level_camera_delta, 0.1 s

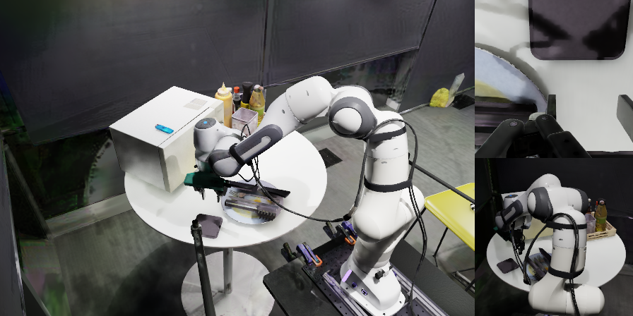R -99 951 936, 0 100 0, -98 0 22, 55. Camera 1031, 0 63 78, 100 0 0

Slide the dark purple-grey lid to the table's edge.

R498507500500500500491
